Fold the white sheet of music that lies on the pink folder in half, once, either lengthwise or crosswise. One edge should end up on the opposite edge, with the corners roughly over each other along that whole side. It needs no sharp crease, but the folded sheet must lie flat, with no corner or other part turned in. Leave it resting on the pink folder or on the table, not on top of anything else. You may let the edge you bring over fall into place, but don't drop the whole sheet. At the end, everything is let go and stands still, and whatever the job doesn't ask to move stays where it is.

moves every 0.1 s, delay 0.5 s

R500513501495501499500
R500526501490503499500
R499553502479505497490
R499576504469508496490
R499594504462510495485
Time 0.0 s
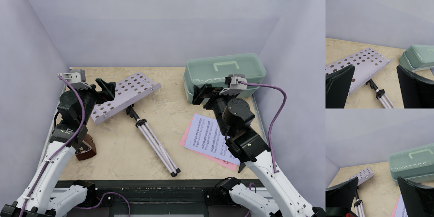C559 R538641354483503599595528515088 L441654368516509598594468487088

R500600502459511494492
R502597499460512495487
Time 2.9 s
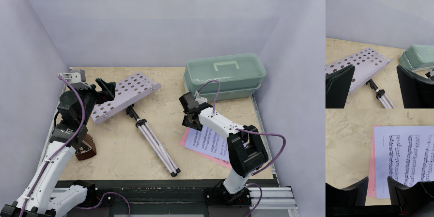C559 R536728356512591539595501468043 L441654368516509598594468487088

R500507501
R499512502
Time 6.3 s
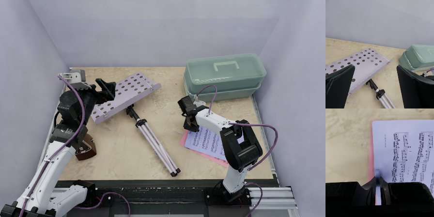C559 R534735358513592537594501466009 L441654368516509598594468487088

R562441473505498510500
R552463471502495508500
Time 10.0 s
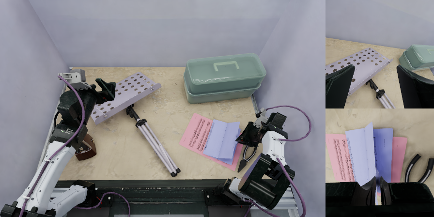C559 R590724337480585549585540465009 L441654368516509598594468487088

R498501504502498503500
R498501504502498503500
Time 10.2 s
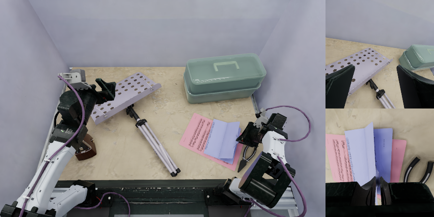C559 R590725337480585550585540466009 L441654368516509598594468487088

R498501503502498503500
R498500504502499502500
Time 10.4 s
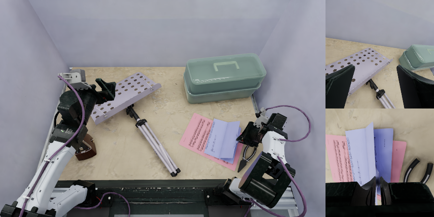C559 R590725338480584550586540467009 L441654368516509598594468487088

R498500504502499502500
R498500504502499502500
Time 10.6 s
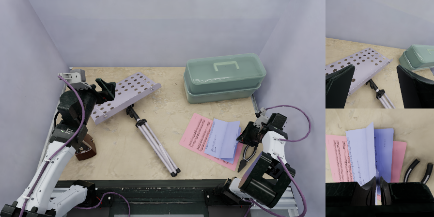C559 R590724338480584551586540467009 L441654368516509598594468487088

R498500503502499502500
R498500503502499502500
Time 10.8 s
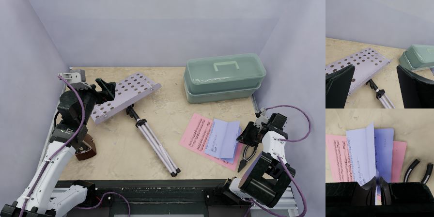C559 R590725338480584551586540468009 L441654368516509598594468487088

R498500503502499502514
R498500503502499502512
R498500503502499502509
R498500503502499502500
R498500503
R499501502
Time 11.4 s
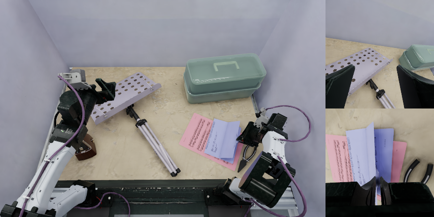C559 R590725338480584551586540468012 L441654368516509598594468487088

R501495498499499500513
R503488494498499498513
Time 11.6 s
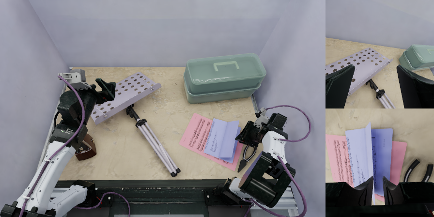C559 R590725338479584551586541468021 L441654368516509598594468487088

R505474494497499494535
R507458496497500491526
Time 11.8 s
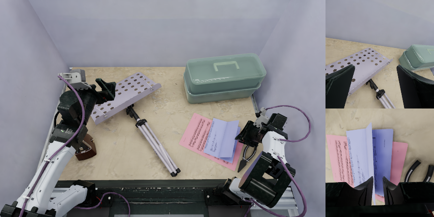C559 R590724338479583552585541468021 L441654368516509598594468487088

R510446505498500487539
R509443509497500486522
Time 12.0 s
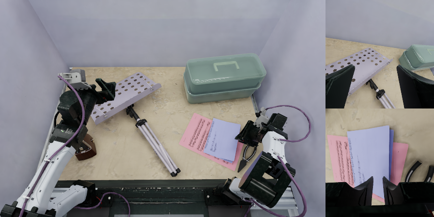C559 R590724338479583552585542469024 L441654368516509598594468487088

R504455509495500489524
R501467506493501492510
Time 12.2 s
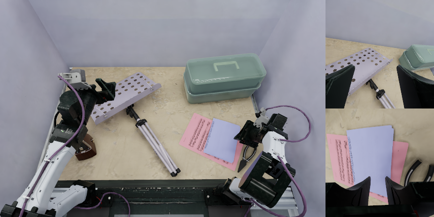C559 R589724337477584550585542468041 L441654368516509598594468487088

R501483500492503496507
R501493497493503498500
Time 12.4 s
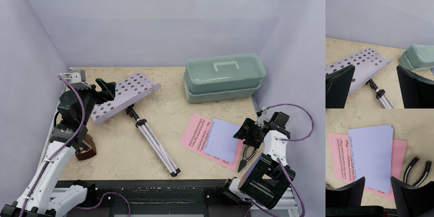C559 R591719338481584551586539468061 L441654368516509598594468487088

R501498496494503499500
R501497497496503499500
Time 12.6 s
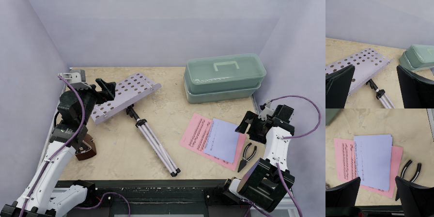C559 R593710341486584552590533471080 L441654368516509598594468487088

R501496499497503498500
R502496500498503498500
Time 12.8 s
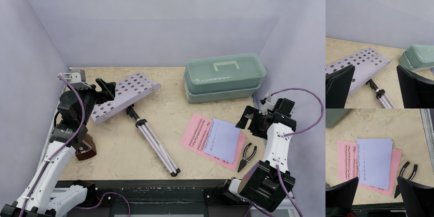C559 R593705342488585552591530472087 L441654368516509598594468487088

R502495501498502498500
R501495501498502498500
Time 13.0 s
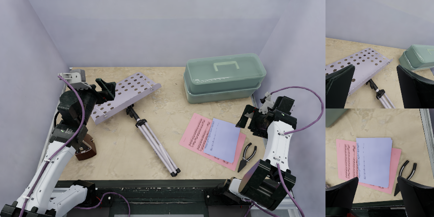C559 R593705342489586549591529471088 L441654368516509598594468487088

R501495501498502498500
R502495501498502498500
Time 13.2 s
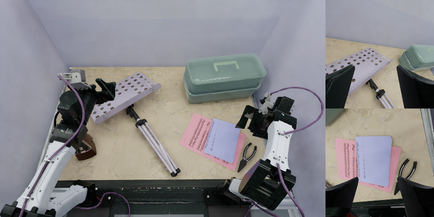C559 R592705341489587548591529470088 L441654368516509598594468487088

R502495501498502498500
R501495501
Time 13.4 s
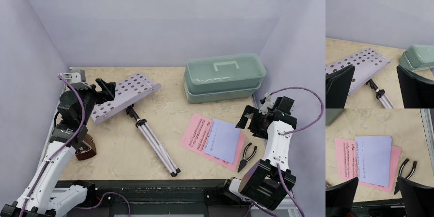C559 R593705341489587548591528470088 L441654368516509598594468487088

R502495502
R502495502
R502495502
R501495502
R501495502
R501495502
R502496501
R502496502
R502496502
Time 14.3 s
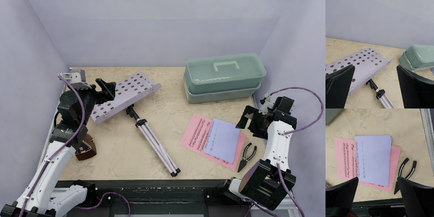C559 R593705341489587547591528469088 L441654368516509598594468487088

R502496502
R502495502
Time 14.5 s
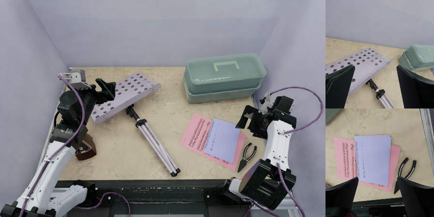C559 R593705341490588547591528469088 L441654368516509598594468487088

done
